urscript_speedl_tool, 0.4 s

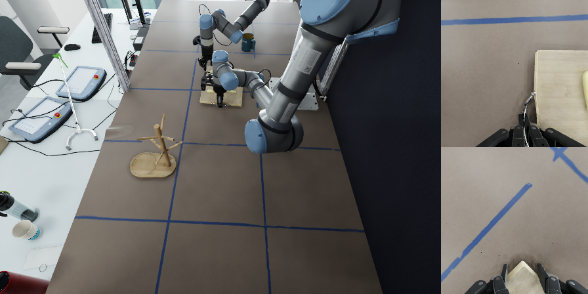R -79 979 1324, 0 100 1, 76 -1 65, 54. L -2 974 977, 0 100 -1, 7 1 100, 6. Camera 999, 0 82 58, 100 0 0

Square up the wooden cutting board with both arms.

speedl(in_tool([-0.007, -0.007, 0.000, -0.01, 0.00, -0.01]), a=5) # right
rq_move(208) # right
speedl(in_tool([-0.006, -0.008, 0.002, 0.00, 0.00, 0.00]), a=5) # left
rq_move(254) # left
